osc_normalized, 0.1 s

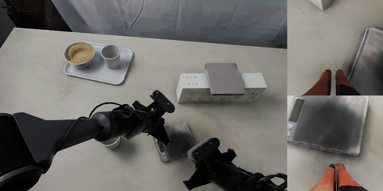R 202 -139 39, 43 31 -85, 63 -78 3, 2. L 314 -16 39, 39 -36 -85, -71 -70 -3, 3. Camera 61 7 642, 50 6 -86, 12 -99 0

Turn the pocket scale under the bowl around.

[0.006, 0.002, -0.029, 0.000, 0.000, 0.000, 0.96, -0.002, 0.000, -0.033, 0.000, 0.000, 0.000, 0.96]
